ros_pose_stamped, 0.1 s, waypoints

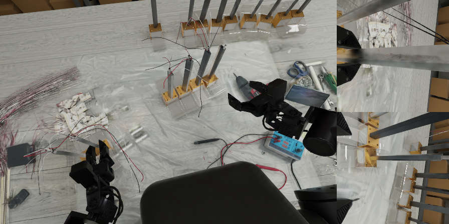R 416 -293 144, 78 30 -55, 36 -93 0, 103. L 257 293 140, 80 24 -55, 28 -96 -1, 26. Camera 153 32 838, 27 -4 -96, -14 -99 0
right_pose: {position: {x: 0.4161, y: -0.2927, z: 0.1438}, orientation: {x: -0.866, y: -0.162, z: -0.465, w: 0.088}}
right_gripper: {position: 0.1030}
left_pose: {position: {x: 0.2574, y: 0.2934, z: 0.1399}, orientation: {x: -0.872, y: -0.122, z: -0.468, w: 0.072}}
left_gripper: {position: 0.0261}

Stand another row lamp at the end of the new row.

right_pose: {position: {x: 0.4161, y: -0.2927, z: 0.1438}, orientation: {x: -0.866, y: -0.163, z: -0.465, w: 0.091}}
left_pose: {position: {x: 0.2591, y: 0.2941, z: 0.1450}, orientation: {x: -0.870, y: -0.124, z: -0.473, w: 0.068}}
left_gripper: {position: 0.0000}
